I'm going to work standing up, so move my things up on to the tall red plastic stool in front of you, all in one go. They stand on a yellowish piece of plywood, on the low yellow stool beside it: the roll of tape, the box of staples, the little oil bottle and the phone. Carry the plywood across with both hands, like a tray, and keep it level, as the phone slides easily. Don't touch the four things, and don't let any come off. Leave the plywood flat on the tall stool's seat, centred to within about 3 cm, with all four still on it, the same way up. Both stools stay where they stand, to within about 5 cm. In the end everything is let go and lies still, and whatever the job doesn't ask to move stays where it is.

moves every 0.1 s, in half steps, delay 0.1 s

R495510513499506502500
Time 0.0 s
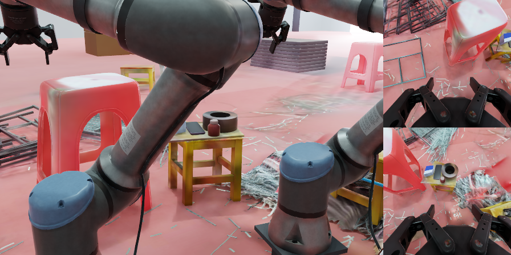C517 R555531540485587547594498533088 L400531483484589544595501532087

R489536548494522508500
R484578595487544516500
R491622634481562524500
R508662654478576529500
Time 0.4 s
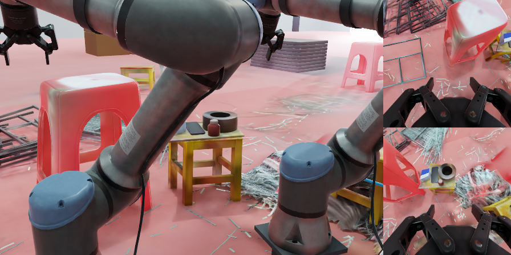C517 R553542554488589544599508510088 L400531483484589544595501532087

R532692655479582532500
R552704636480584530500
R565696607482576527500
R564664573485562521500
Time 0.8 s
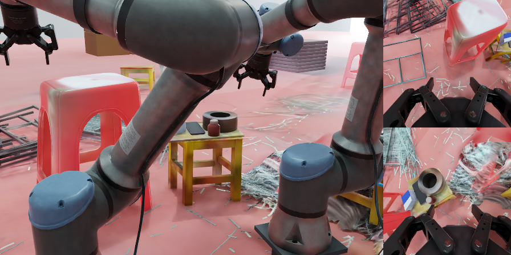C517 R561578580492592538587525458088 L400531483484589544595501532087

R545610540491540513500
R521550515496518507500
R505512503
hold
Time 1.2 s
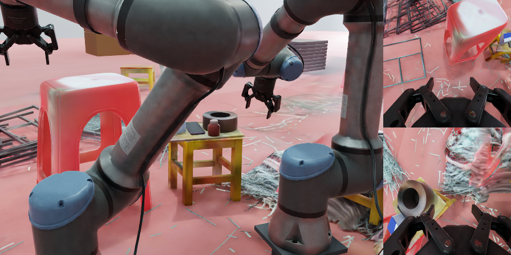C517 R566592585492593536577529443088 L400531483484589544595501532087

hold
hold
L501504507
L503514526502500496500
L507530557503500490500
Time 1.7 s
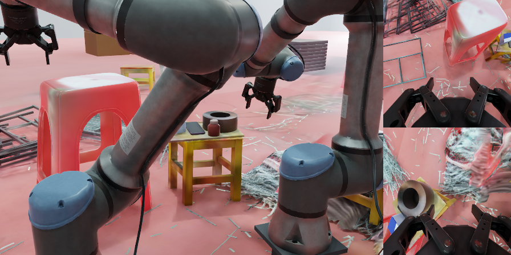C517 R567592585492593536577529443088 L400532484484589544595501532087

L517550587503500486500
L535568614503500481500
L559588633501500480500
L588604645498500477500
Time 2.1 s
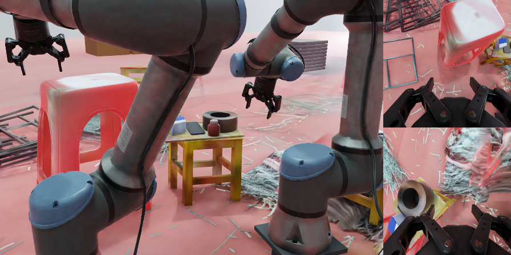C517 R567592585492593536577529443088 L405543503494589546594490532087

L622618649496500476500
L651628641496500476500
L678634623496498476500
L692636599494498477500
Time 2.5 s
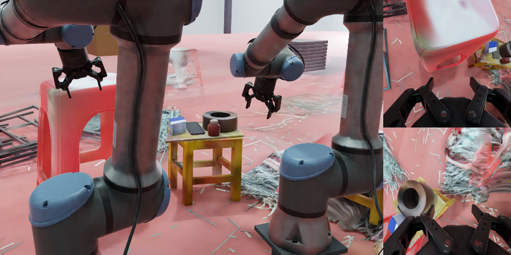C517 R567592585492593536577529443088 L431565529507589544592477532087

L697630572493498479500
L685620546491500482500
L664602522491500487500
L626578508494500490500
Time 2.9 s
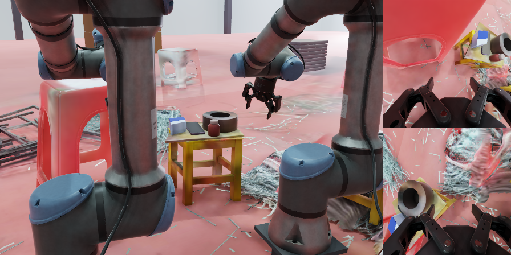C517 R567592585492593536577529443088 L465587540518590540588467534087

L578550501496500494500
L534524499
L509506500
hold
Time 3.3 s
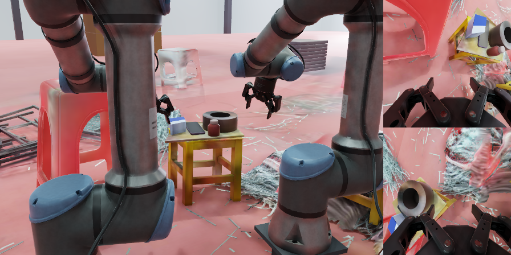C517 R567592585492593536577529443088 L475593540520590538587465534087

hold
hold
R501506503512502504460 L506508505511490492460
R502514505524504510460 L513514513520482483460
R501520507532506516460 L516520517528476476460
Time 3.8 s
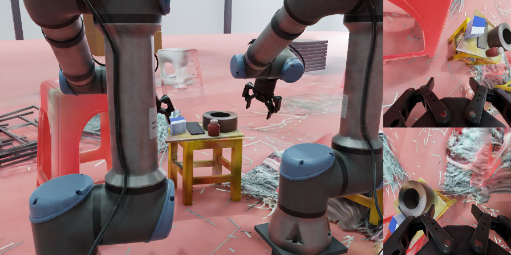C517 R567593585490590542576534444071 L476594541522587545584459537068

R501518507531506518463 L515520519528478476466
R501520507531504518477 L513522518528478476482
R502520505529504517488 L513522518528478476489
R502522505529504519500 L511522519529478474500
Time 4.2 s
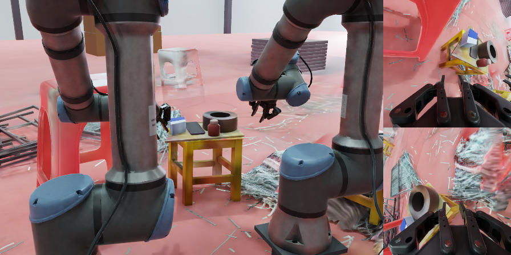C517 R567596586482578560569554452034 L479597545527573563571441538033

R500522504528504521500 L511522519529478474500
R500522504529502523500 L508522520529480474500
R500522504527502522500 L508522520529482474500
R502522505526500524500 L508522520530482472500
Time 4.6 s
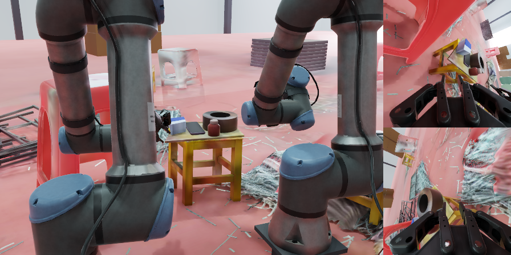C517 R567599587473562574559571462034 L481601548528554579555423533033

R499522506526500524500 L506522519528482471500
R500520504525500526500 L505522521527484473500
R498520504525500526500 L504520522529486474500
R500520504522498527500 L504520524530486475500
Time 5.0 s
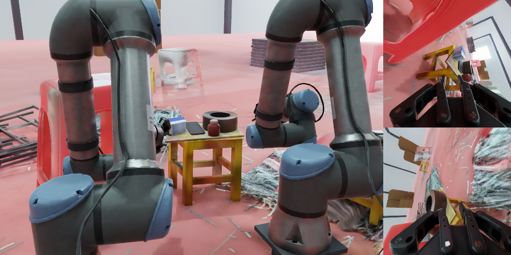C517 R567602588464544583547585475034 L482605552527534590537410523033

R499522506522496527500 L503520521531486473500
R499520506522496527500 L502520523531488473500
R497520505522496527500 L500518522531488473500
R497520505521496529500 L499518524525490477500
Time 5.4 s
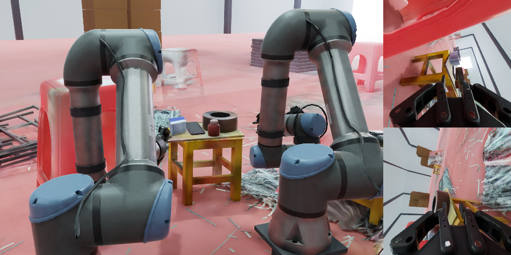C517 R567605589456524587532594490034 L482608557523510597520402506033

R497520505521494529500 L499518524521490477500
R497520505520494528500 L498518526510490480500
R496520504520492528500 L498516526503490481500
R495522506505492525500 L497512528496492485500
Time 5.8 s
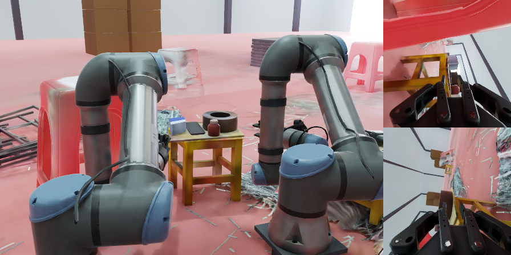C517 R566608590450504587514599504034 L482611561517499598506400498033

R492526507496490521500 L497512528498492486500
R490524511489490517500 L498510530499492493500
R487524512490488515500 L499508529499492497500
R485516512493490510500 L500504531
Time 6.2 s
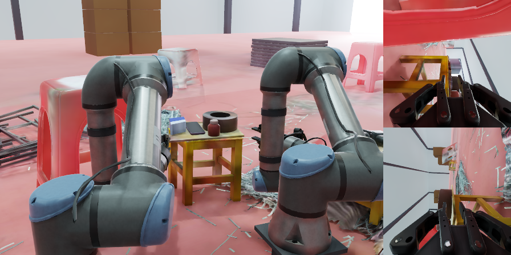C517 R564612592445500583502600501034 L482613567513499599500400499033

R482512513496490504500 L501502530
R487506509 L501500521
R485506508 L501502516
R487504509 L501502516
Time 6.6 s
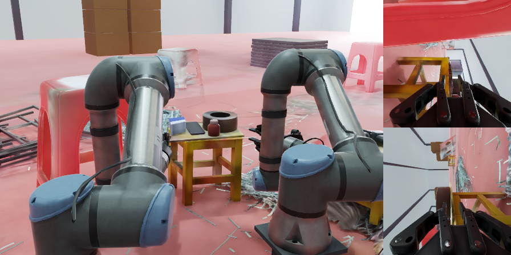C517 R562613593441500581500600500034 L482613571512500599500400500033

R484504510 L501502521
R486502511 L502500519
R487502509 L500502518
R488502510 L501500516
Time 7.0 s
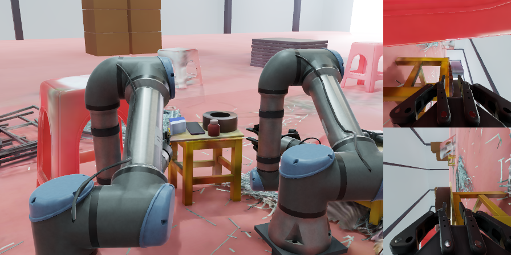C517 R559613595441500581500600500034 L482613574512500599500400500033

R489502508 L500502513
R489502508 L501502512
R490502506 L501502512
R490502506 L501500512
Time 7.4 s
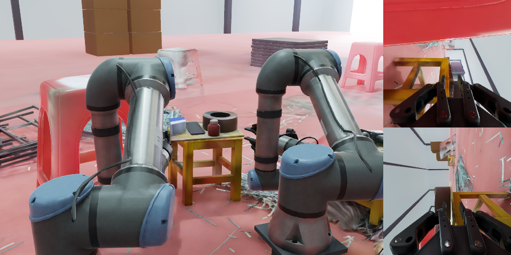C517 R558613596441500581500600500034 L482613577512500599500400499033

R491502504 L499500511
R491502504 L500500509
R493502505 L500500509
R493502505 L501502507
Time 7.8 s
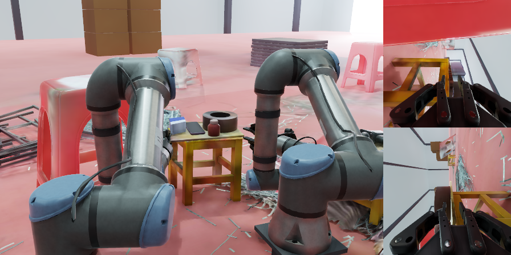C517 R557613597441500581500600500034 L482613578512500599500400499033

R496502504 L499502506
R494502504 L500502504
R496502504 L500502504
R494502504 L499502506
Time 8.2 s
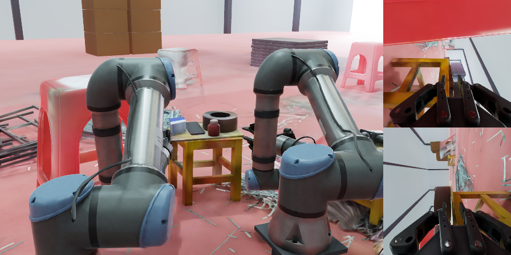C517 R556613598441500581500600500034 L482613579512500599500400499033

R496502504 L499502506
R494502504 L499502506
R494502504 L500502504
R494502504 L500502504
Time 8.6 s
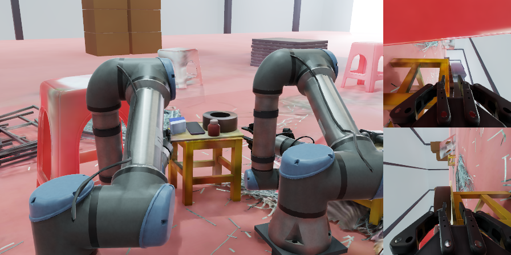C517 R555613598441500581500600500034 L482613580512500599500400499033

R494502504 L500500504
R496502504 L501500507
R494502504 L501500507
R496502503 L500500504
